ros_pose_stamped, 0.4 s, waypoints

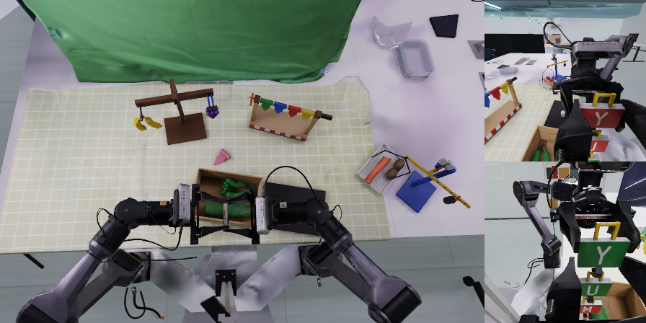R 113 -7 297, 1 98 -21, 100 -1 0, 63. L 113 3 332, -1 -99 -15, -100 1 1, 55. Camera 22 1 1045, 30 -7 -95, -4 -100 6
right_pose: {position: {x: 0.1133, y: -0.0075, z: 0.2965}, orientation: {x: -0.554, y: -0.547, z: -0.445, w: 0.442}}
right_gripper: {position: 0.0632}
left_pose: {position: {x: 0.1129, y: 0.0033, z: 0.3315}, orientation: {x: 0.535, y: -0.539, z: 0.455, w: 0.465}}
left_gripper: {position: 0.0554}

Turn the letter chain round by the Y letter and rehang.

right_pose: {position: {x: 0.1174, y: -0.0327, z: 0.2965}, orientation: {x: -0.554, y: -0.549, z: -0.442, w: 0.443}}
right_gripper: {position: 0.0797}
left_pose: {position: {x: 0.1109, y: 0.0034, z: 0.3335}, orientation: {x: 0.535, y: -0.540, z: 0.455, w: 0.464}}
left_gripper: {position: 0.0472}
